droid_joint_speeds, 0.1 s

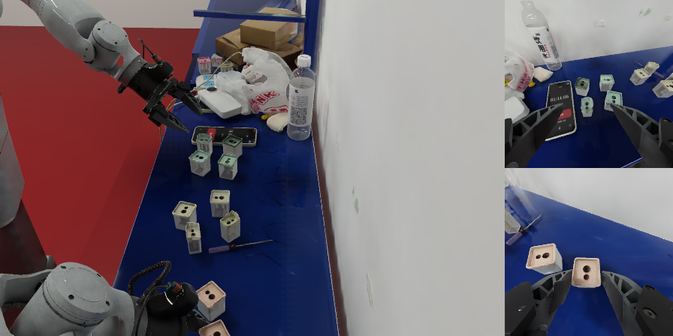R joints -146 -25 115 -121 63 24 -6, 357 -336 30, 67 18 -72, 26 -97 0, 47. L joints 81 -1 -47 -129 -74 10 14, 393 205 93, 68 -39 -62, -50 -87 0, 78. Camera 341 -704 645, 17 77 -61, 98 -22 0

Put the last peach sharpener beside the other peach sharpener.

[-0.02, -0.02, 0.05, -0.02, 0.00, 0.02, 0.01, 0.39, 0.00, 0.00, 0.00, 0.00, 0.00, 0.00, 0.00, 0.01]
